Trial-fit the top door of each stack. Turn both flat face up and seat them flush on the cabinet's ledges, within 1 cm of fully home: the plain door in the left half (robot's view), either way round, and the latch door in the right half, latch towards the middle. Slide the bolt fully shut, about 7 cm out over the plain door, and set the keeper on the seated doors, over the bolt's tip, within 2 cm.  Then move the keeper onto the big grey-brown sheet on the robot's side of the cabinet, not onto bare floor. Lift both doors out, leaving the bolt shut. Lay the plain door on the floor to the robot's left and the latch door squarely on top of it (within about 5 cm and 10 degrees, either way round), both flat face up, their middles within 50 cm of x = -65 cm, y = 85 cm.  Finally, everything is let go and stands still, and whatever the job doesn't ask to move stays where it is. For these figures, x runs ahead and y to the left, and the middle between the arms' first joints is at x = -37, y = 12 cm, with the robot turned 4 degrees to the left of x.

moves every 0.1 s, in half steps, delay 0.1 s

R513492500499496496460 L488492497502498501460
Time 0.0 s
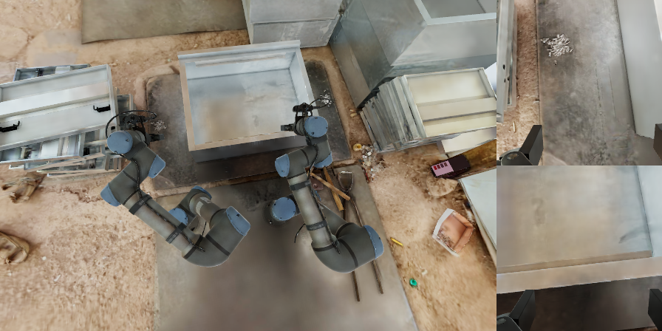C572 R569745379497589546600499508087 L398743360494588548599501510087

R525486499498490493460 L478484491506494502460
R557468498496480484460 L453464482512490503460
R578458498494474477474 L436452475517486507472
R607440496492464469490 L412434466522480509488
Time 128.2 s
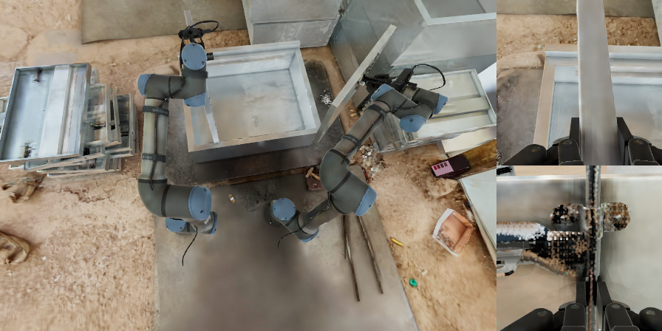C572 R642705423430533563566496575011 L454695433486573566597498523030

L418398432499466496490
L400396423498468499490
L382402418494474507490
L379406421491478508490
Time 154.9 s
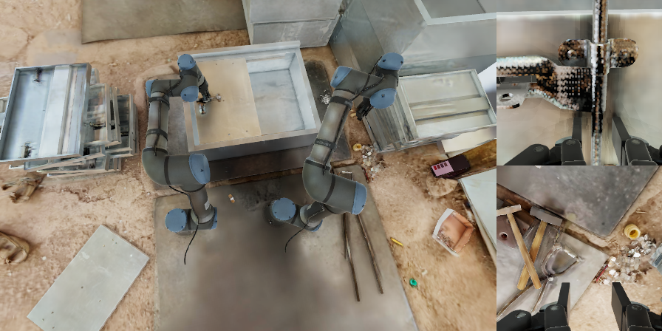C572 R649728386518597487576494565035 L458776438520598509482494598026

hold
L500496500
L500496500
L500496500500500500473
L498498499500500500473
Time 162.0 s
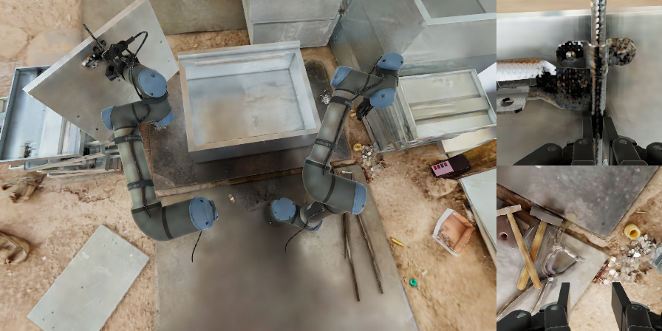C572 R649728386518597487576494565035 L375676405429538559564500577011

L317496405502490501490
L317496405500490500490
L320496404500490500490
L322496403499490502490
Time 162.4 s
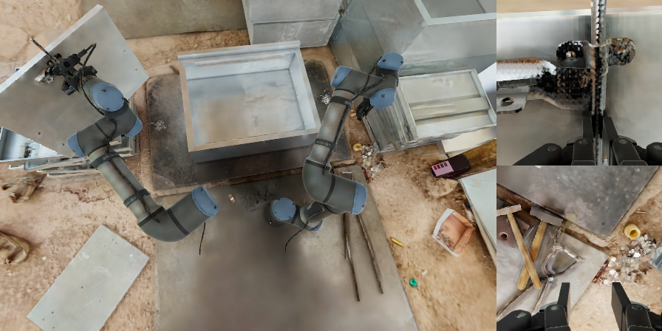C572 R649728386518597487576494565035 L341676388425538555559500581011

L339498389501492502490
L355496377500492500490
L383498349
L402498334500496500490
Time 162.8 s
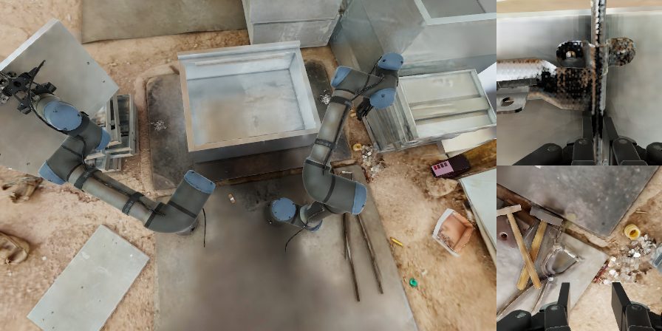C572 R649728386518597487576494565035 L312676367422538550554500584011

L421500314
L428502310499496502490
L431502307
L432502310
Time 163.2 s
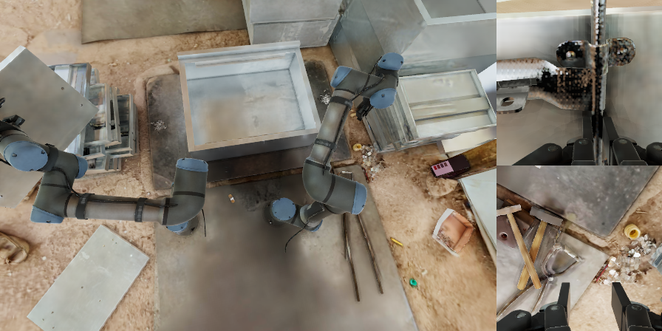C572 R649728386518597487576494565035 L297676333421537549552500585011

L431502309502498501490
L431500309
L434504310500498500490
L440506312500498500490
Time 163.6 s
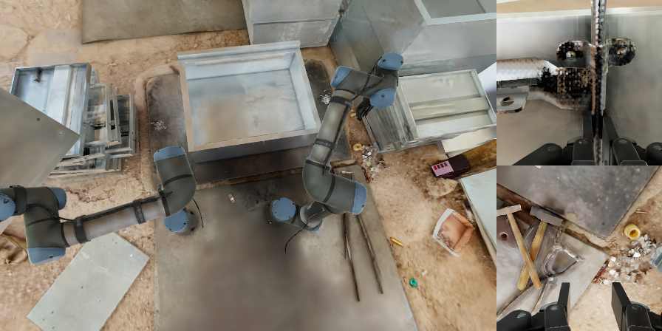C572 R649728386518597487576494565035 L284677298420537547551500586011

L471524321
L496540326
L541566339
L566580344
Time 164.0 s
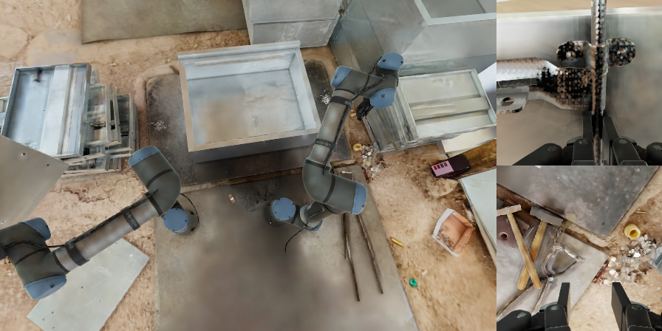C572 R649728386518597487576494565035 L279682265420538547550499587011

L589596351
L595594353
L597598353
L597596351
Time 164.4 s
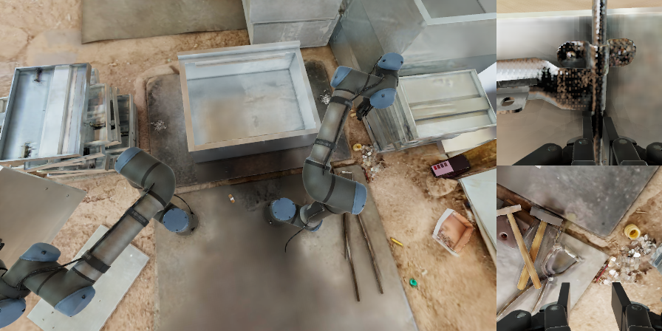C572 R649728386518597487576494565035 L295699237420538547550499586011

L597600351499502502490
L598600349
L595600351
L596600349
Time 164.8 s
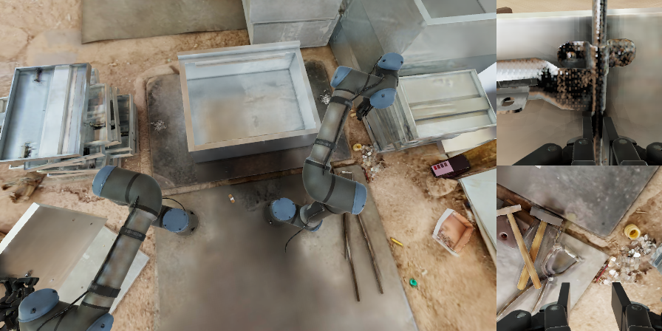C572 R649728386518597487576494565035 L313718210420537548551500586011

L597600351
L597600351500502500490
L587590365
L576580381
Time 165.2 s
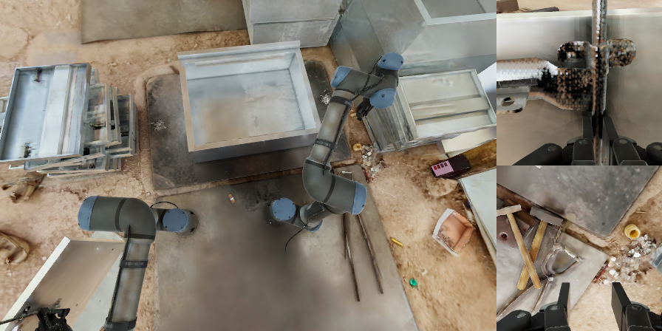C572 R649728386518597487576494565035 L331736183421538548552500585011

L554556416
L538540440
L516516473
L508508488
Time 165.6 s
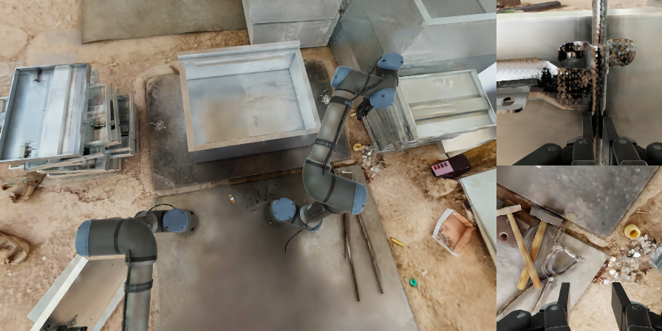C572 R649728386518597487576494565035 L341746168421538548552500585011

hold
hold
L496510501
L493520504501500498490
L487544509499500496490
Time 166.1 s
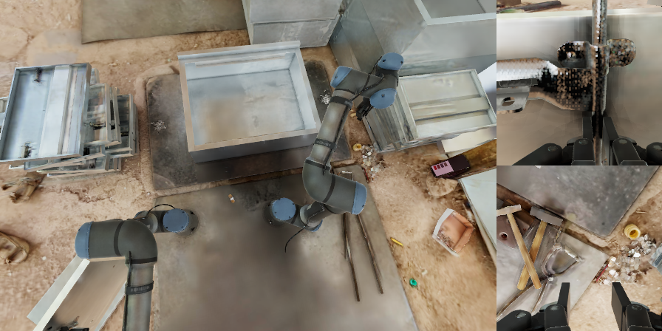C572 R649728386518597487576494565035 L341748168421538548552500585011

L482558513496500493490
L476580518495500490490
L472588519493500490490
L461590526492500485490
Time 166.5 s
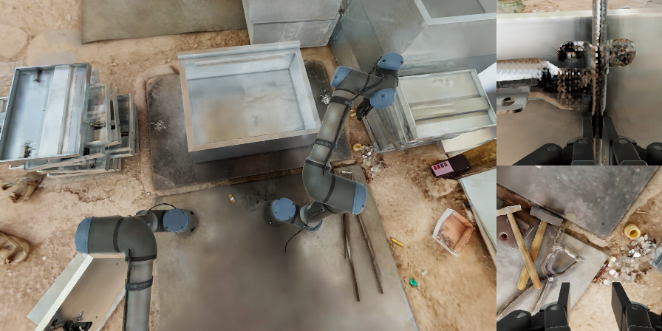C572 R649728386518597487576494565035 L338759170423543547552500585011

L451584532489500480490
L433572543484500470490
L423564549477500464490
L411560555473500457490
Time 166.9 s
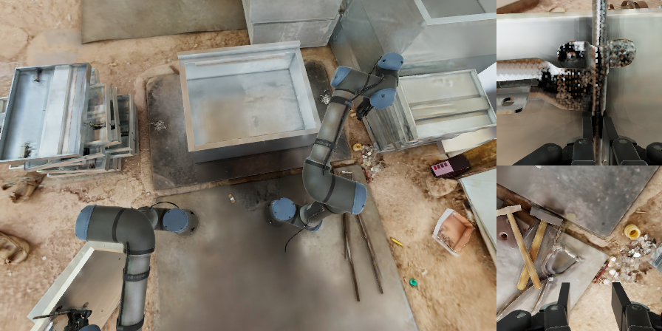C572 R649728386518597487576494565035 L328775176431558543552500585011

L410564557472500454490
L413572556473498450490
L415578555470498452490
L421584550472500452490
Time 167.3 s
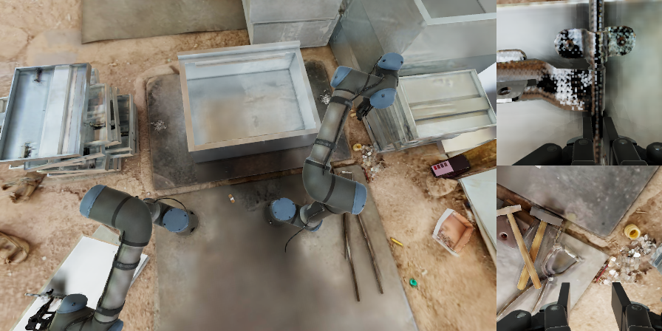C572 R649728386518597487576494565035 L312786186451582530552500585011

L428588546472500452490
L439590538474500455490
L447590532473500457490
L455590526476500460490
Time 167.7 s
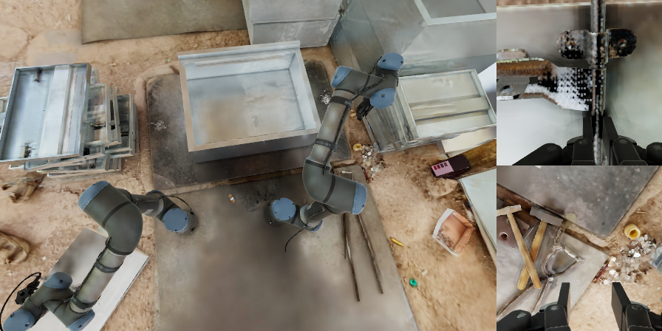C572 R649728386518597487576494565035 L299802194478597513552500585011

L460590524478500462490
L467582520480500467490
L472574519482500470490
L477560514484500475490
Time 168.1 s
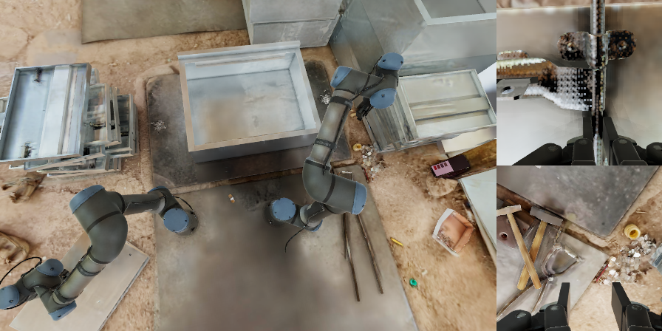C572 R649728386518597487576494565035 L293818198501600500552500585011

L482552511487500480490
L490540507492500485490
L492534506493500488490
L494524505495500490490
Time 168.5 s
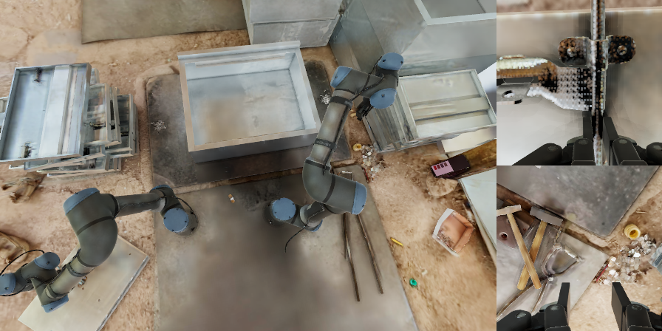C572 R649728386518597487576494565035 L290827199514599492552500585011

L497518503496500493490
L498508501
hold
hold
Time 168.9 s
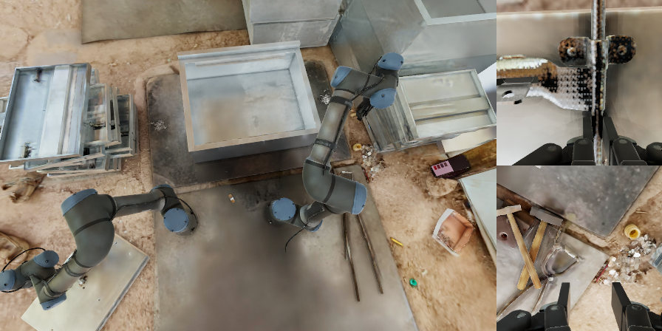C572 R649728386518597487576494565035 L289829200518598490552500585011

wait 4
L500502500
L500504500
L500504500500500500528
L500502500500500500528
L500494500500500500528
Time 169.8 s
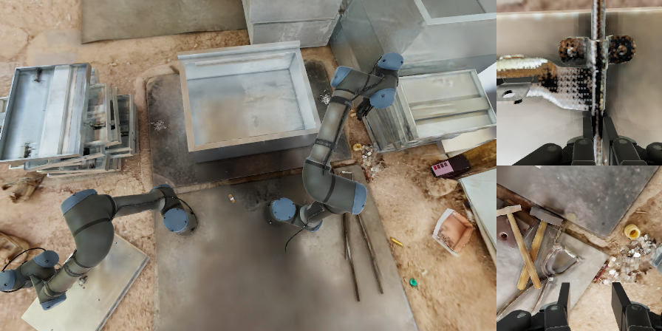C572 R649728386518597487576494565035 L289830200518598490552499585016

L502486501500500500519
L502462501500500500506
L500444500
L500414500
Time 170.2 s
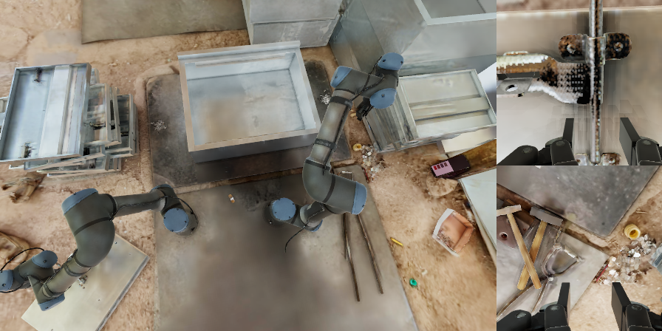C572 R649728386518597487576494565035 L289826200518598490552499585039

L500396500
L500374500
L501368498
L502360499
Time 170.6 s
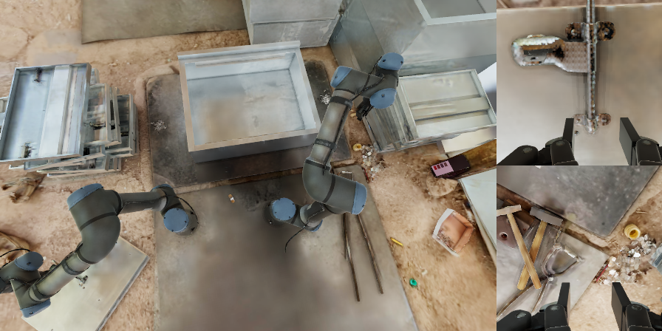C572 R649728386518597487576494565035 L289807200518598490552499585039

L502356499
L502354499
L501354498
L502370499
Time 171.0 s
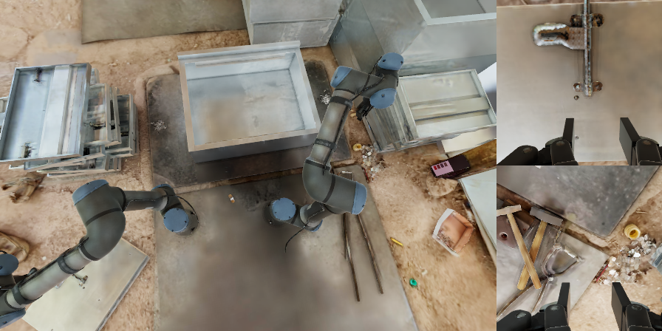C572 R649728386518597487576494565035 L289781200518598490552499585039

L502386499
L502420501
L500442500
L502478501
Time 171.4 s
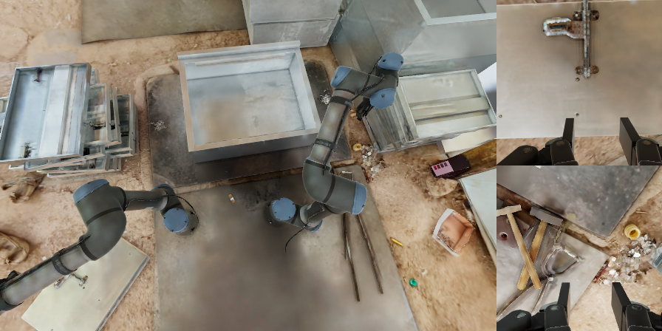C572 R649728386518597487576494565035 L289761200518598490552500585039

L501490498
hold
hold
hold
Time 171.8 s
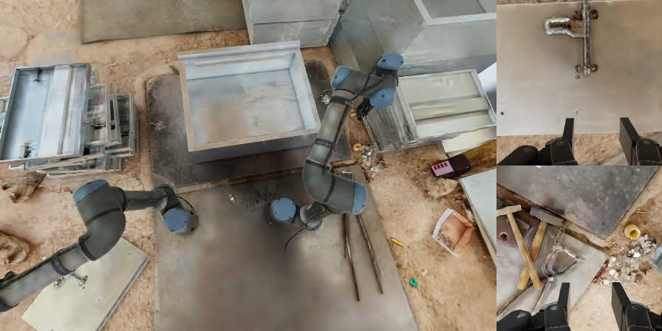C572 R649728386518597487576494565035 L289759200518598490552500585039

hold
hold
hold
hold
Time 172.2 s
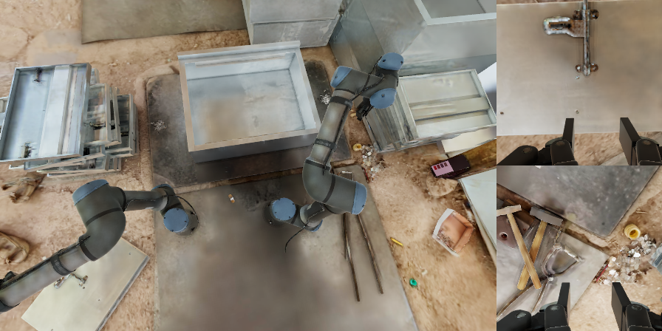C572 R649728386518597487576494565035 L289759200518598490552500585039

hold
hold
hold
hold
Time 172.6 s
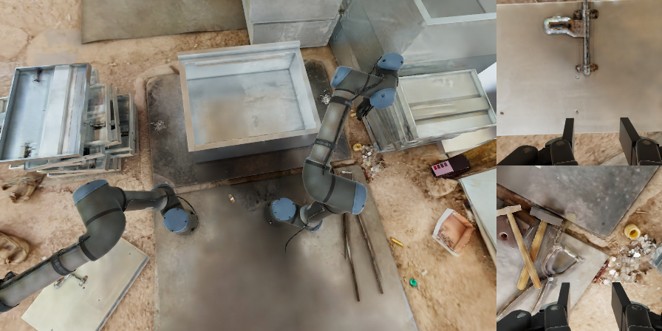C572 R649728386518597487576494565035 L289759200518598490552499585039

hold
hold
hold
hold
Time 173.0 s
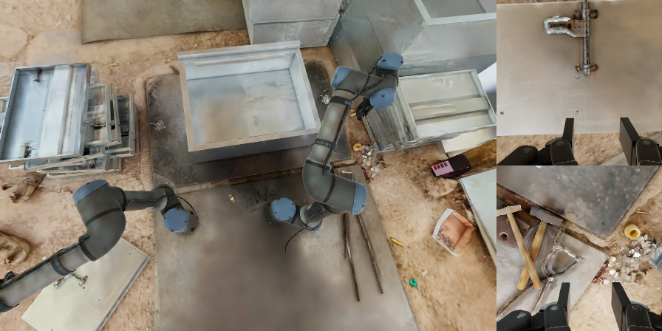C572 R649728386518597487576494565035 L289759200518598490552499585039

done
